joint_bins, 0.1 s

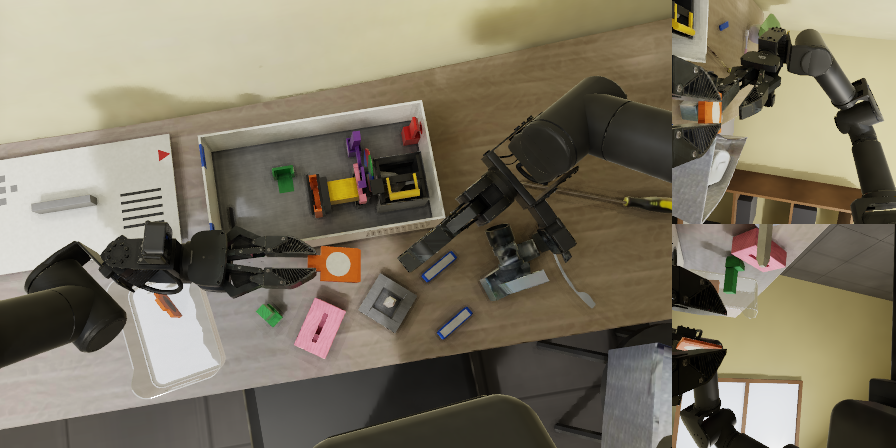R joints 101 -134 -64 -80 80 -47 -71, 269 -81 182, -49 86 -12, -10 8 99, 33. L joints 101 133 33 -89 78 -61 -48, 287 59 199, -17 -99 3, -98 17 12, 22. Camera 202 34 990, 16 -3 -99, -16 -99 0

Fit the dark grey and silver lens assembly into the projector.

121 129 130 122 136 125 133 78 111 126 121 118 118 145 141 0
